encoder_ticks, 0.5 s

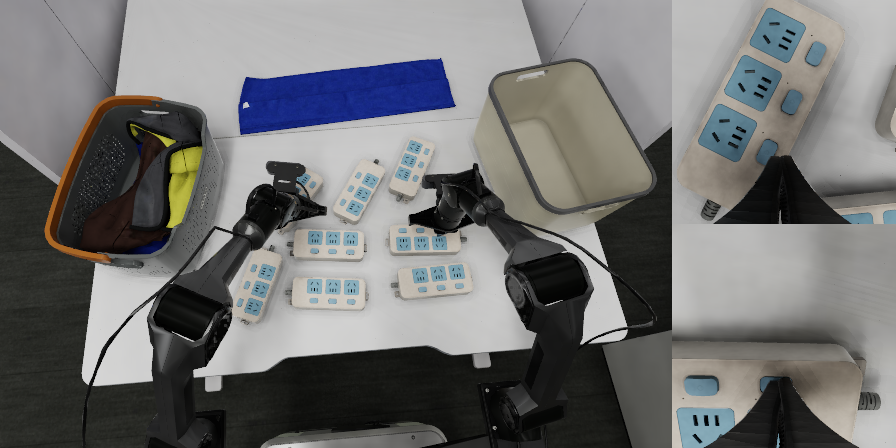R joints 10 120 -80 -3 56 17, 387 -236 41, 0 0 -100, -5 -100 0, 0. L joints -26 123 -90 8 38 -21, 461 95 78, 39 -10 -91, -22 -98 1, 0. Camera 39 21 1004, 37 -2 -93, -9 -100 -2
2164,3415,1137,2014,2680,2242,0,1750,3445,1029,2134,2480,1806,0

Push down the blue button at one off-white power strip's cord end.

2163,3426,1133,2019,2688,2239,0,1758,3434,1022,2136,2463,1811,0
